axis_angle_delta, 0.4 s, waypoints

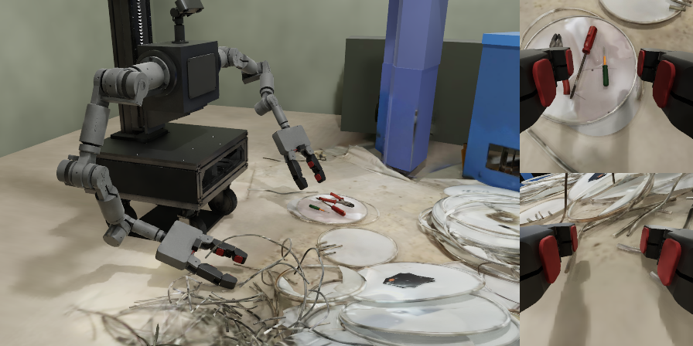R 363 -320 42, 92 15 -36, 7 -97 -23, 106. L 467 360 146, 55 -28 -79, -49 -87 -3, 106. Camera 941 -1677 952, -32 88 -34, 94 34 0

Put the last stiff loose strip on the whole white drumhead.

right position: -0.6 2.8 -0.2; rotation: 0.44 -0.58 0.68 3.9
left position: 0.0 -0.6 0.2; rotation: -0.01 -0.97 -0.25 0.9
